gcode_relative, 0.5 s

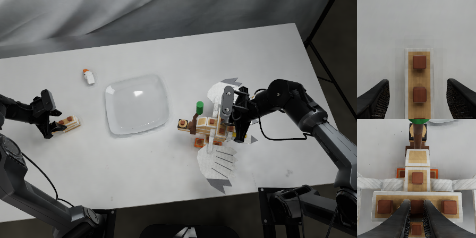R 248 -149 175, 14 48 -87, 96 -29 0, 13. L 369 423 66, 14 -36 -92, -94 -35 -1, 56. Camera -20 -13 840, 40 1 -92, -11 -99 -6

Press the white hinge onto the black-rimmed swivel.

T1 G91 G1 X0.0 Y0.0 Z0.0 A0.0 B0.0 C0.0 S0.0
T2 G91 G1 X2.0 Y-5.7 Z-14.2
